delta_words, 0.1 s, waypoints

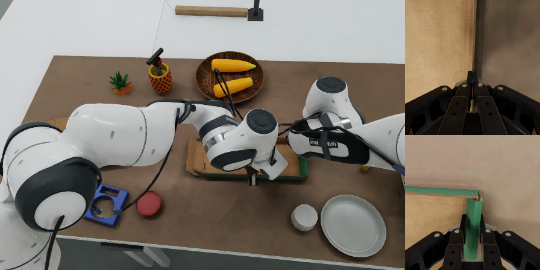R 283 927 492, -1 100 -1, 100 1 -1, 19. L 101 911 404, 1 100 7, -4 7 -100, 3. Camera 949, -5 85 52, 100 6 0

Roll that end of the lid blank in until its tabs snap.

R left 3 up 1 away 15 cw 2 tipright 1 close 1 L left 6 down 14 tipnear 1 close 3
